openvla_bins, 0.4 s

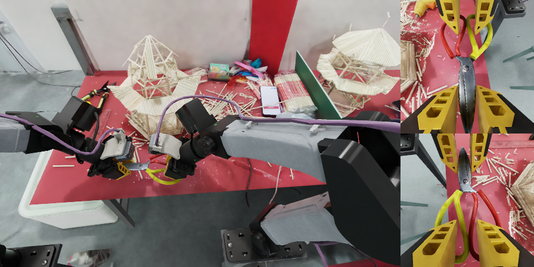R -90 92 569, -66 43 61, 5 -79 61, 27. L -205 95 573, 64 47 61, 1 79 -62, 25. Camera 589, 4 -62 -79

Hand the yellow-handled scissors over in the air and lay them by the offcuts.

129 127 126 128 128 128 114 128 129 128 127 128 128 0
